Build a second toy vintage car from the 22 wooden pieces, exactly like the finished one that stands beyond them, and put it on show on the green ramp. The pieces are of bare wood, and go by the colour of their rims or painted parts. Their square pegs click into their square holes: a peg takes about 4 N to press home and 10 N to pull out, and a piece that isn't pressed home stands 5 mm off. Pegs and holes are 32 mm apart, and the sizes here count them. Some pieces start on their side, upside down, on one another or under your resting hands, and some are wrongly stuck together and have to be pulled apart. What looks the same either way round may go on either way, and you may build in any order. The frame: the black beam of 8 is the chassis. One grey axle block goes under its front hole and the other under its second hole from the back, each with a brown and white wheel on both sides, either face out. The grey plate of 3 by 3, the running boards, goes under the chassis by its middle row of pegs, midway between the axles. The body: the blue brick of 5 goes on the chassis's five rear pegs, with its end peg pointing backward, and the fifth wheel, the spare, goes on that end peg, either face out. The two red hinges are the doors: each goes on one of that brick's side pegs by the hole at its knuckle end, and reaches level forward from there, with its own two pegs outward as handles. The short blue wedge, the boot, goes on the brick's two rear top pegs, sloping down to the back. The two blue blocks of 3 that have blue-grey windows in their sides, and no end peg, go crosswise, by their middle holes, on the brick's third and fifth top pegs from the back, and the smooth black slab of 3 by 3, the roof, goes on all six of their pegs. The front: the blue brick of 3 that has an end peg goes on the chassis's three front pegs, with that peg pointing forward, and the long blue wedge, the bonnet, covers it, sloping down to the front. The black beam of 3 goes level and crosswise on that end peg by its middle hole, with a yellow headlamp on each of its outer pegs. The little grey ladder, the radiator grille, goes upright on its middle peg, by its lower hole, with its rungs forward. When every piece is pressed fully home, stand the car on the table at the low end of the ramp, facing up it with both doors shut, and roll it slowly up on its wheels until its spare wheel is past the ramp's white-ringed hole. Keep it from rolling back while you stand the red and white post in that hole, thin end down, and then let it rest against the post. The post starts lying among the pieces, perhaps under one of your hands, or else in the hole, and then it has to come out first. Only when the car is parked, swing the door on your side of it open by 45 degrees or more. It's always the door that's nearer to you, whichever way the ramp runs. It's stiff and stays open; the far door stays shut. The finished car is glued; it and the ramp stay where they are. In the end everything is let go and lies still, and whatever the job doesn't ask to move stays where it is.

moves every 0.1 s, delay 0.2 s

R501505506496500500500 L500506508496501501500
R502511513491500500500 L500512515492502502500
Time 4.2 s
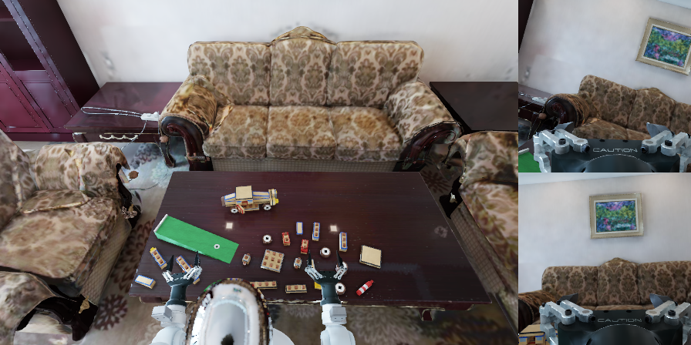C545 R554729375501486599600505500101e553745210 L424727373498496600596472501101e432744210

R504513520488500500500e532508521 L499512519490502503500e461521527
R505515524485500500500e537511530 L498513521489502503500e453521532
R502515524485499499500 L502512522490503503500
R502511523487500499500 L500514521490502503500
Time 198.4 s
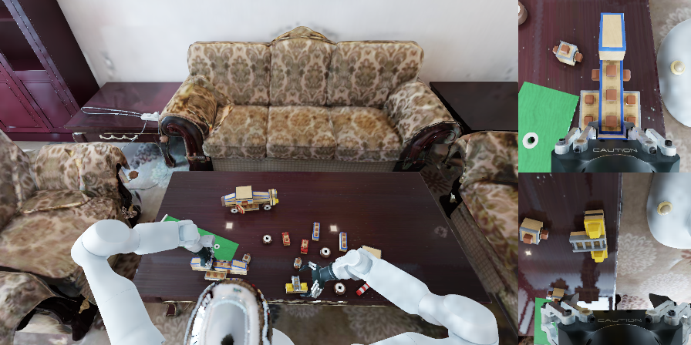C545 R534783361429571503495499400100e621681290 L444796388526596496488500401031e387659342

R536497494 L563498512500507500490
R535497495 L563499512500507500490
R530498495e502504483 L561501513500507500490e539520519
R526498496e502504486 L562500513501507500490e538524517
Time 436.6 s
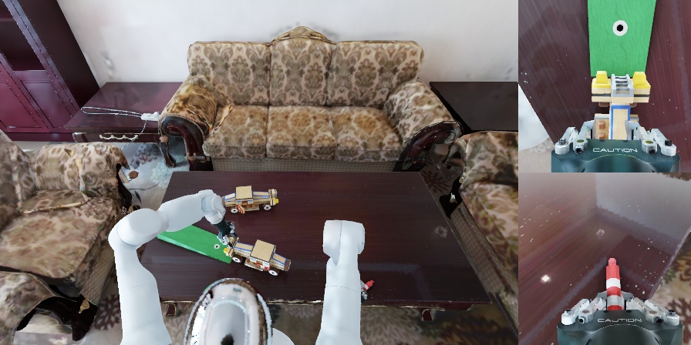C545 R613814367559570539556500417019e559673352 L464783409530595488536500593043e403662352

R498500501500500500481
hold
hold
hold
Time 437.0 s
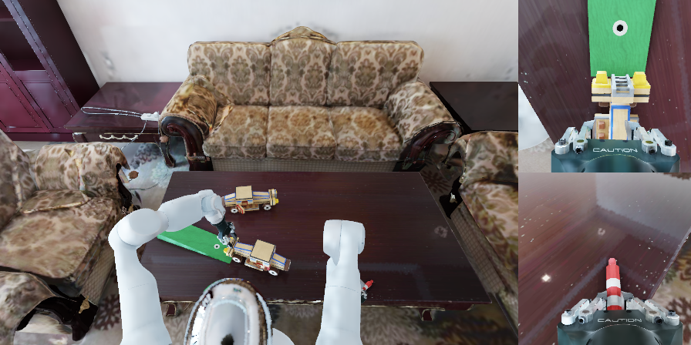C545 R612814367559571539556500417019e559673352 L464783409530595488536500593043e403662352

hold
R494491503502501503490 L506498499502500506506
R489482506503502506490 L511496498504500511506
R471478516506506515490 L524492495507502517505
R455479525509509524490 L528492493509501523500
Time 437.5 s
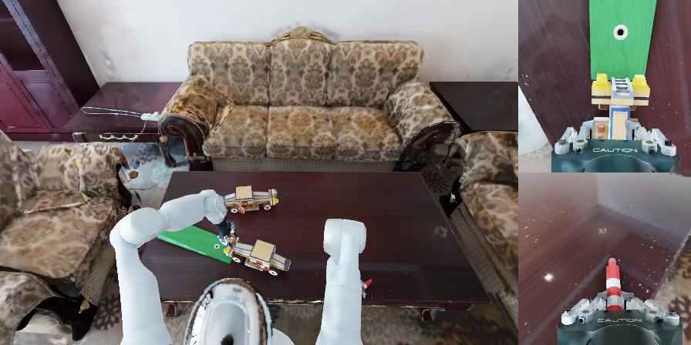C545 R610812368557572540555503416019e560669351 L464782409525596490535501594045e407660353

R447476533511510527490 L533491491509502525500
R447476532511511527490 L530491492509502524500e561495504
R445476532509511528490 L520498496507501519500e544507504
R446477531507511528490 L517505497504501512500
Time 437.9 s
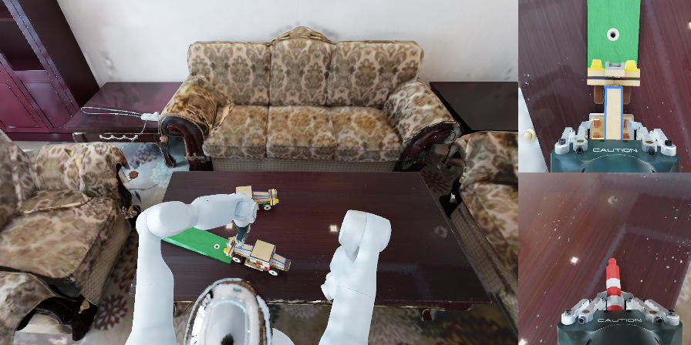C545 R592804378536583543538529412019e569653344 L475778407491600503535500594048e428652354

R447476533505512528490 L505510500502500506500
R447477532504512529490e532494475 L501512502
R447475535503512528490e530500478 L497508502e492513505
R448476533500512528490 L497503501e490510504
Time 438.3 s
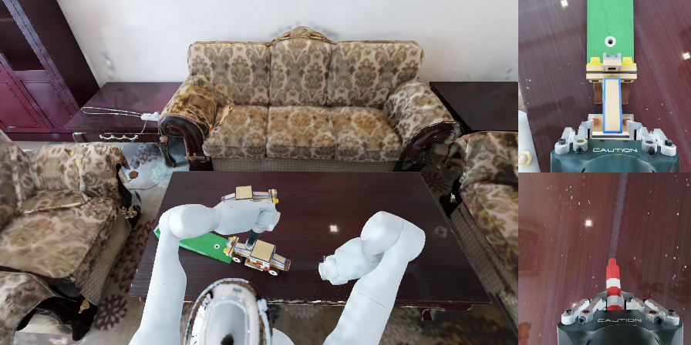C545 R568796390507588546506546411019e581644333 L481781406476597509537501593048e440655355

R446475535499512528490
R449476535497512528490
R448478533494511528490
R450478533493511528490
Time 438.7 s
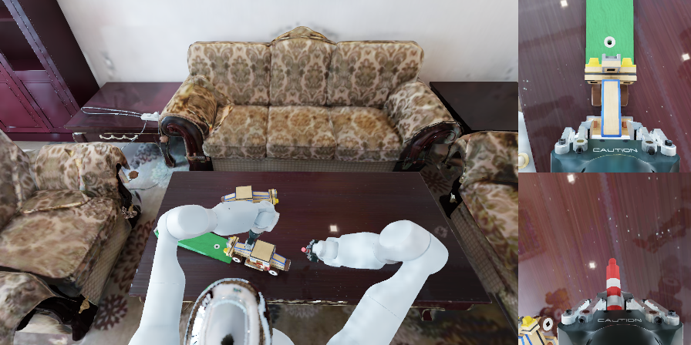C545 R544786403478586546471539413019e590647327 L480782407476597509536500593048e438658357

R452479532493510526490 Le493508502
R456482530493509524490 Le492508503
R468487523495507518490e502523507
R478491516496505512490e502518505
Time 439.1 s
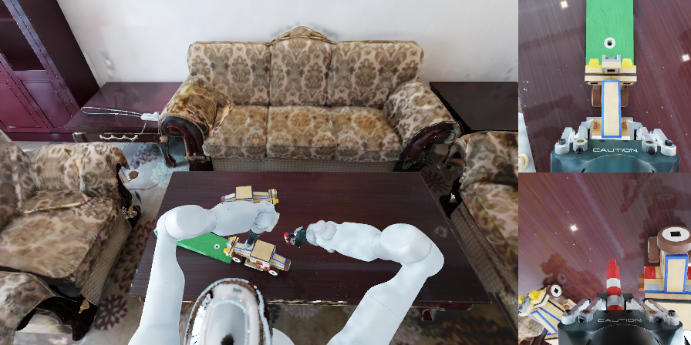C545 R522777415451576542447512416019e592654329 L479782407476597509536500593048e436659357

R491497507497503506490
R499500503
hold
hold
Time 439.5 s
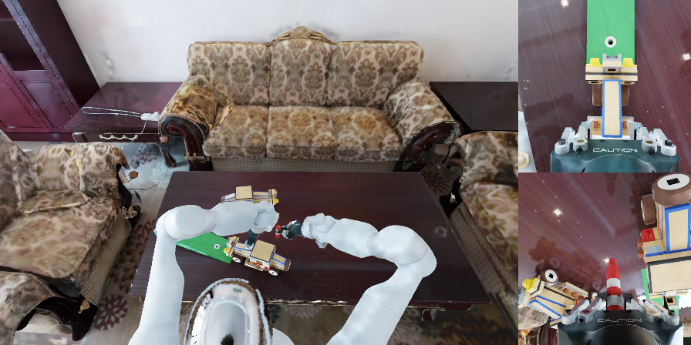C545 R514773421442570542441500419019e593660331 L480782407476597509536500593048e436660357

hold
hold
hold
hold
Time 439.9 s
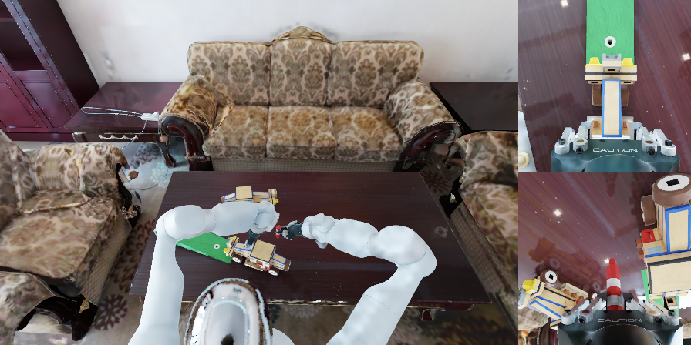C545 R514774421442570542441500419019e593660331 L480782407476597509536500593048e436660357

L496506503
L493512506
L492517506
L492518504
L493519503
L494518503
